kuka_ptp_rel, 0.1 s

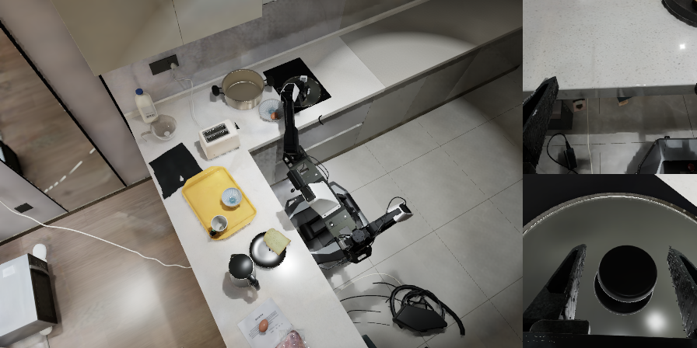R joints -127 146 -49 -60 9 16, -320 -749 54, -55 -73 -40, -80 61 0, 62. L joints 2 0 -2 1 -1 1, 142 332 106, 91 0 -40, -1 -100 -2, 101. Camera 670 590 1865, -21 -42 -88, -89 45 0

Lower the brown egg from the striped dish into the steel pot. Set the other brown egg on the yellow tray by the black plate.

R: PTP_REL {A1 -0.40, A2 -2.05, A3 1.49, A4 0.81, A5 0.22, A6 -0.22}
R: GRIP(66.8)
L: PTP_REL {A1 0.89, A2 5.40, A3 -2.34, A4 -0.55, A5 0.18, A6 -0.32}
